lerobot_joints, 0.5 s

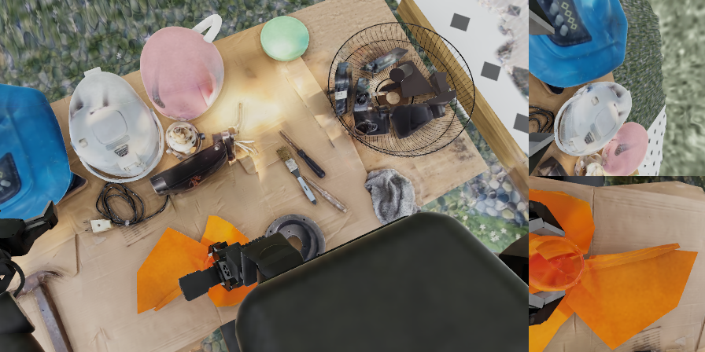R joints -5 -4 71 -96 43 62 47, 195 142 57, 8 37 -93, 100 3 9, 67. L joints 8 28 21 -98 4 33 -45, 469 441 208, 76 -29 -58, -37 -93 -2, 107. Camera 162 41 965, 21 -9 -97, -39 -92 0
{"right_j1.pos": -5.4, "right_j2.pos": -3.8, "right_j3.pos": 71.4, "right_j4.pos": -95.9, "right_j5.pos": 42.6, "right_j6.pos": 62.5, "right_j7.pos": 46.6, "right_grip.pos": 63, "left_j1.pos": 8.0, "left_j2.pos": 27.7, "left_j3.pos": 20.8, "left_j4.pos": -97.9, "left_j5.pos": 3.7, "left_j6.pos": 33.4, "left_j7.pos": -44.5, "left_grip.pos": 100}

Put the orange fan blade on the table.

{"right_j1.pos": -5.9, "right_j2.pos": -3.8, "right_j3.pos": 71.5, "right_j4.pos": -94.6, "right_j5.pos": 41.8, "right_j6.pos": 61.5, "right_j7.pos": 46.1, "right_grip.pos": 24, "left_j1.pos": 8.0, "left_j2.pos": 27.7, "left_j3.pos": 20.8, "left_j4.pos": -97.9, "left_j5.pos": 3.7, "left_j6.pos": 33.4, "left_j7.pos": -44.5, "left_grip.pos": 100}
